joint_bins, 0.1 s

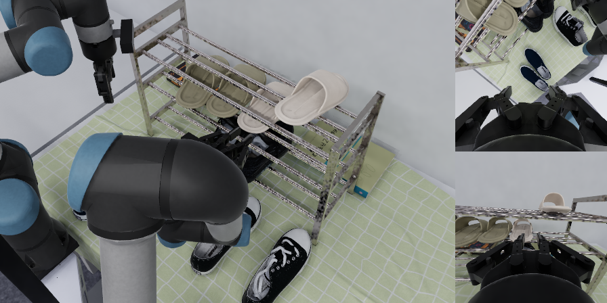R joints -147 -61 132 -244 -124 -1, 466 -6 275, 99 -3 -10, -3 -100 8, 30. L joints -205 -116 110 -83 -90 18, 329 291 364, -2 0 -100, -69 -73 1, 85. Camera -90 -412 1065, 49 40 -78, 63 -78 0

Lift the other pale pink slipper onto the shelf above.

126 130 126 128 130 128 90 128 128 128 128 128 128 255
